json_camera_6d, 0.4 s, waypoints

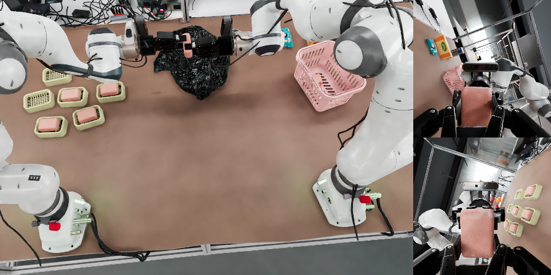R -70 -330 1083, -99 11 -3, -2 11 99, 55. L -84 -362 1086, 99 -12 4, 2 -12 -99, 54. Camera 1116, -2 -45 -90
{"right": {"position": [-0.070, -0.330, 1.083], "rotation": [-0.115, -0.988, 0.104, -0.018, 0.106, 0.994], "gripper": 0.055}, "left": {"position": [-0.084, -0.362, 1.086], "rotation": [-0.120, -0.986, 0.117, 0.022, -0.120, -0.993], "gripper": 0.054}}

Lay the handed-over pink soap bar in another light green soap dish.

{"right": {"position": [-0.071, -0.329, 1.083], "rotation": [-0.113, -0.988, 0.107, -0.025, 0.110, 0.994], "gripper": 0.068}, "left": {"position": [-0.082, -0.362, 1.086], "rotation": [-0.119, -0.986, 0.116, 0.020, -0.120, -0.993], "gripper": 0.013}}
